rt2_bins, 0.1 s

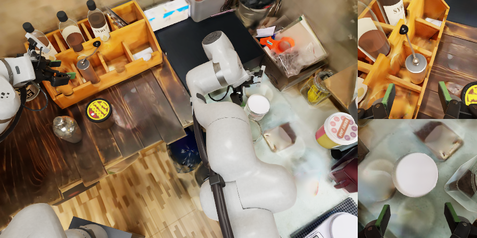R 701 -136 120, -3 -53 -85, -100 5 0, 90. L 531 511 308, 66 -30 -69, -41 -91 0, 73. Camera 144 0 1051, 38 10 -92, 26 -97 0

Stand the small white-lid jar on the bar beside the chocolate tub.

0 129 123 115 126 128 122 0 135 125 120 128 128 128 52
